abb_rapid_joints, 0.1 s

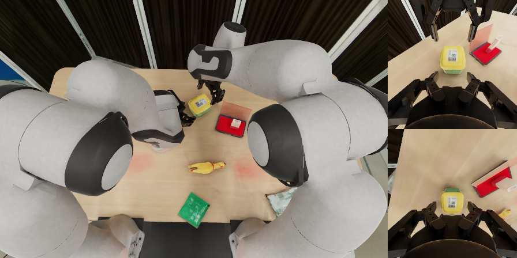R joints 10 24 5 -116 16 133 12, 548 -65 94, -16 20 -97, -81 -59 1, 85. L joints -22 20 -1 -135 -126 154 107, 492 10 51, 41 -57 -71, -81 -59 0, 77. Camera 77 -16 898, 37 0 -93, 2 -100 1
T_ROB_R: MoveAbsJ [9.6,24.1,5.0,-115.6,15.7,132.8,12.1], vmax, fine, tool0;
T_ROB_R: g_MoveTo 85.0;
T_ROB_L: MoveAbsJ [-22.1,20.5,-0.8,-135.4,-126.0,153.6,107.2], vmax, fine, tool0;
T_ROB_L: g_MoveTo 77.3;

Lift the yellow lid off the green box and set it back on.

T_ROB_R: MoveAbsJ [9.7,24.0,5.2,-116.1,15.9,133.3,12.4], vmax, fine, tool0;
T_ROB_L: MoveAbsJ [-22.1,20.5,-0.8,-135.4,-125.8,153.6,107.2], vmax, fine, tool0;
T_ROB_L: g_MoveTo 77.0;
